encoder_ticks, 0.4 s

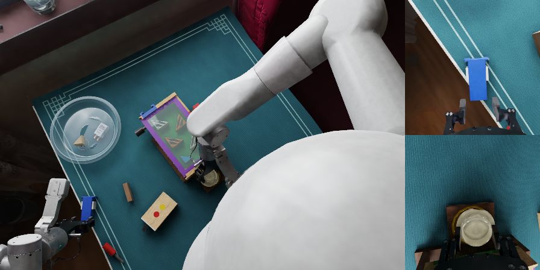R joints 81 20 -125 -101 -11 -17 47, 209 -19 40, -28 14 -95, -11 98 18, 47. L joints 12 88 29 -110 -65 38 -5, 283 377 60, 22 -14 -97, -51 -86 0, 42. Camera 124 56 916, 22 -14 -97, -52 -86 0
2973,2274,626,900,1923,1856,2577,47,2180,3044,2381,794,1307,2475,1991,42

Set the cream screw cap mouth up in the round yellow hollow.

2971,2238,621,903,1932,1903,2622,36,2180,3044,2381,794,1307,2475,1991,42
